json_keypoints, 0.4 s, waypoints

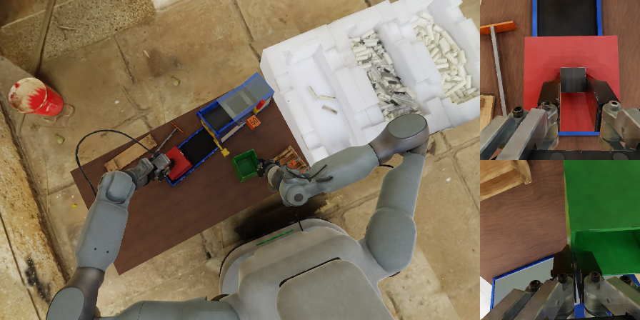R 348 -52 286, 49 17 -85, -3 98 18, 3. L 466 254 289, 15 -48 -86, -95 -30 0, 20. Camera 275 58 1493, 8 -4 -100, -38 -92 0
{"right": {"points": [289.3, -72.5, 388.4, 348.5, -63.8, 283.8, 347.9, -41.1, 287.8]}, "left": {"points": [447.4, 311.4, 393.0, 446.8, 247.9, 289.3, 484.9, 260.0, 289.3]}}

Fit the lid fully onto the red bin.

{"right": {"points": [284.8, -39.1, 362.4, 354.5, -25.4, 265.2, 348.7, -6.2, 265.8]}, "left": {"points": [447.2, 311.0, 387.3, 456.1, 250.7, 283.5, 475.1, 256.8, 283.5]}}
